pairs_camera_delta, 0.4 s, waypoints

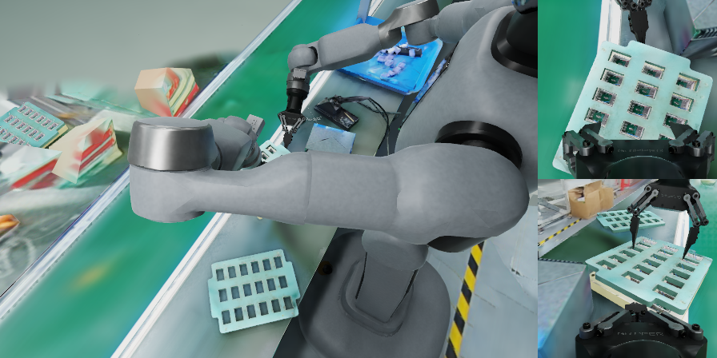R 54 -97 1092, -20 98 -3, -98 -20 9, 0. L -18 -15 1023, 20 25 95, 89 37 -29, 94. Camera 904, 0 -55 -84

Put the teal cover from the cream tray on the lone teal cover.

R: rotation rx=+0.4 ry=+0.4 rz=-0.3 | L: position x=+4 y=+4 z=+14 rotation rx=+0.0 ry=+0.0 rz=+0.1 grip=-34
